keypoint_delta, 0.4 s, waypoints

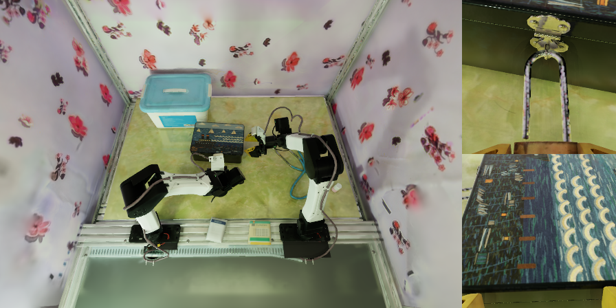R 74 861 541, -94 34 7, 7 0 100, 55. L -61 881 428, -11 64 76, 99 1 14, 29. Camera 950, 0 87 50, 100 0 0

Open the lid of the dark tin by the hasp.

R496522494501502495502504504 L498496499499494504508498504
